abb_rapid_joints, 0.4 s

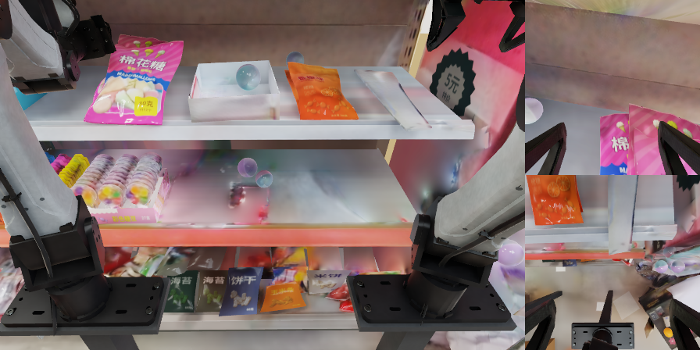R joints -22 63 92 -92 -10 -18, 190 -284 494, 48 1 -88, -1 -100 -2, 98. L joints 19 87 44 44 13 -9, 451 354 447, 100 10 2, 9 -99 14, 80. Camera -249 2 598, 80 -2 -60, -1 -100 1
T_ROB_R: MoveAbsJ [-21.5,63.0,92.0,-92.5,-10.5,-18.3], vmax, fine, tool0;
T_ROB_R: g_MoveTo 98.2;
T_ROB_L: MoveAbsJ [19.0,87.2,44.0,44.3,13.4,-8.5], vmax, fine, tool0;
T_ROB_L: g_MoveTo 79.5;

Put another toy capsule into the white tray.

T_ROB_L: MoveAbsJ [25.3,97.1,56.1,39.7,18.2,-9.0], vmax, fine, tool0;
T_ROB_L: g_MoveTo 80.3;
